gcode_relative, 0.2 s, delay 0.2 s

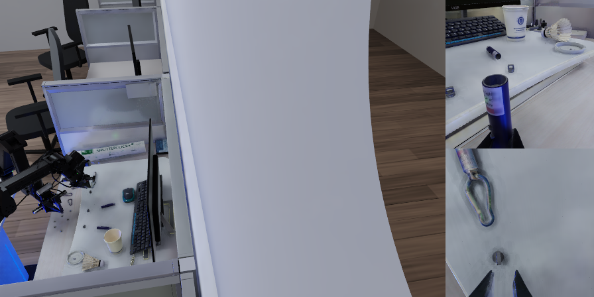R 438 97 103, 31 28 -91, 92 -33 21, 16. L 329 -16 81, 71 -70 -8, -70 -72 1, 12. Camera 874 -1278 1305, 13 79 -60, 99 -16 0

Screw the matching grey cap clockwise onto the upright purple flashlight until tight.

T1 G91 G1 X0.1 Y-0.1 Z-0.5 A0.0 B0.0 C0.0 S15.0
T2 G91 G1 X0.0 Y0.0 Z0.0 A0.0 B0.0 C0.0 S0.0
